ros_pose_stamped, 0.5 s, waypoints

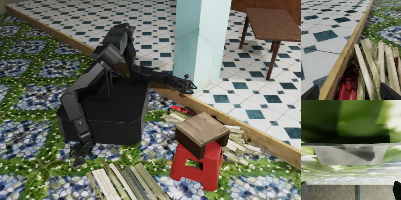R -125 -496 46, -57 -38 -72, 56 -83 -1, 98. L 669 91 285, 90 -39 -18, -40 -92 1, 70. Base. Camera 524 -1715 1412, -9 82 -56, 99 11 0
right_pose: {position: {x: -0.1251, y: -0.4961, z: 0.0461}, orientation: {x: 0.887, y: 0.273, z: -0.356, w: 0.106}}
right_gripper: {position: 0.0982}
left_pose: {position: {x: 0.6689, y: 0.0908, z: 0.2852}, orientation: {x: 0.752, y: -0.153, z: 0.628, w: 0.133}}
left_gripper: {position: 0.0695}
base: {forward: 0.0000, left: 0.0000, turn_left: 0.000}

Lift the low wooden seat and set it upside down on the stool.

right_pose: {position: {x: -0.1103, y: -0.4942, z: 0.1132}, orientation: {x: 0.909, y: 0.244, z: -0.325, w: 0.095}}
right_gripper: {position: 0.0996}
left_pose: {position: {x: 0.6688, y: 0.0908, z: 0.2846}, orientation: {x: 0.752, y: -0.153, z: 0.628, w: 0.129}}
left_gripper: {position: 0.0703}
base: {forward: 0.0000, left: 0.0000, turn_left: 0.001}
